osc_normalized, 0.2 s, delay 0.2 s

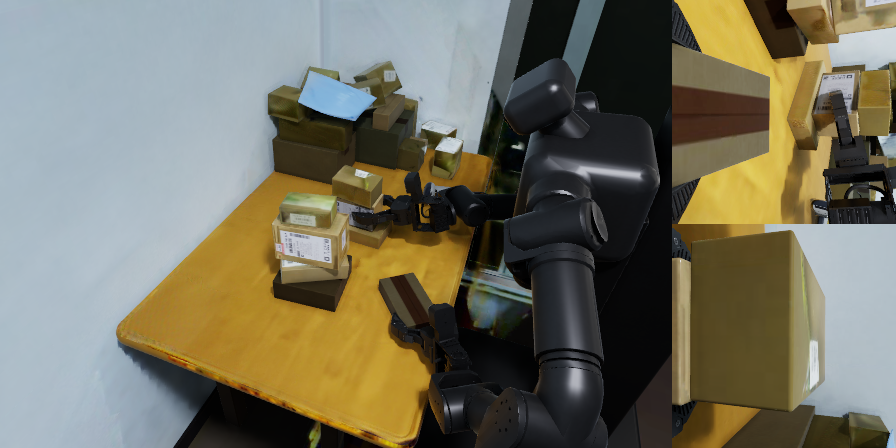R 483 -157 88, 97 -4 -26, -4 -100 1, 78. L 231 114 18, 60 -72 -34, -77 -64 -1, 98. Camera 108 913 906, 31 -73 -61, -92 -39 0

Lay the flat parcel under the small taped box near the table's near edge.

[0.001, 0.002, 0.000, 0.000, 0.000, 0.000, -0.99, 0.000, -0.001, 0.005, -0.001, -0.002, -0.013, -1.00]
